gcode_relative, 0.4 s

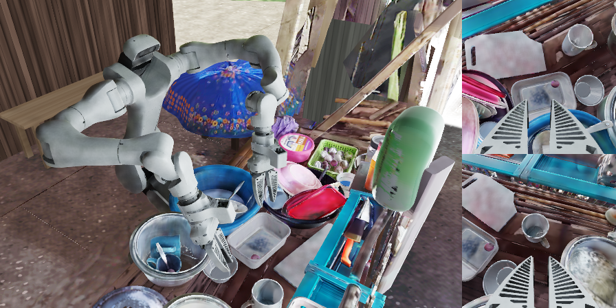R 413 -348 203, 41 8 -91, 31 -95 6, 27. L 391 -59 216, 19 -17 -97, -43 -90 7, 43. Base. Camera 804 -963 1080, -43 70 -56, 85 52 0

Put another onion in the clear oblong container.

T1 G91 G1 X0.0 Y0.0 Z0.0 A0.0 B0.0 C0.0 S27.8
T2 G91 G1 X10.8 Y106.5 Z17.8 A1.5 B-3.4 C6.0 S45.3
